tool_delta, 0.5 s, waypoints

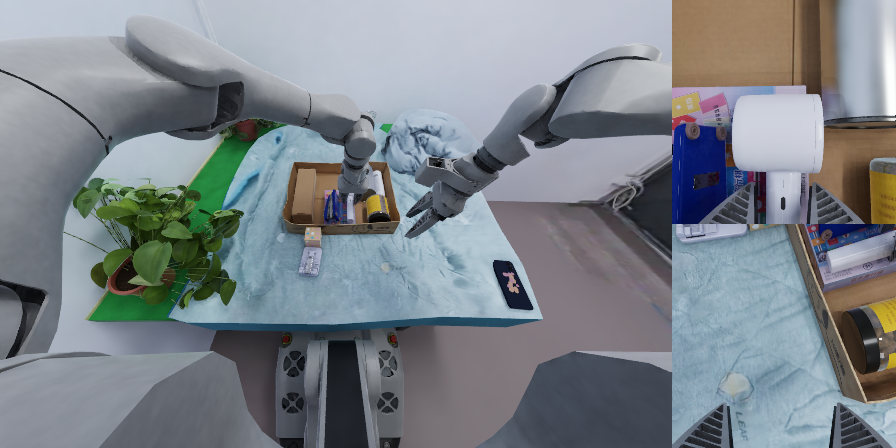R 226 463 341, -29 95 7, 26 1 97, 69. L 61 566 530, 0 97 26, 100 0 -1, 35. Base. Head 0 54. Camera 647, 1 81 59, 100 -1 0

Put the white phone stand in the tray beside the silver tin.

R500500500500500500501 L508496440500503501501
